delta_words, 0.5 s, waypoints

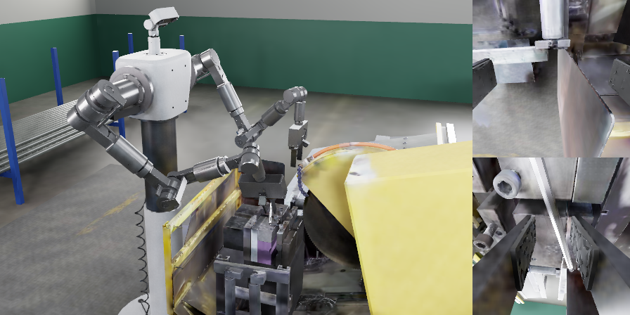R 131 838 1715, 25 90 37, -93 12 35, 27. L 277 790 2122, -2 100 -1, -38 -2 -93, 94. Camera 868, 0 34 94, 100 0 0

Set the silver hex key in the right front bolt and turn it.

R right 2 down 12 near 1 tipaway 0 close 27 L right 0 tipaway 0
